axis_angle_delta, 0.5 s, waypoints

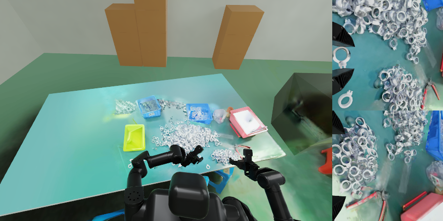R 406 -436 127, 67 6 -74, 9 -100 0, 94. L 433 -169 67, 45 -55 -70, -78 -62 -1, 37. Camera -60 77 1196, 66 4 -75, 6 -100 0

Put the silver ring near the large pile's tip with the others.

right rotation: -0.85 0.53 0.04 0.1
left position: -3.1 19.3 1.7; rotation: -0.01 0.02 1.00 18.8; gripper: 0.0
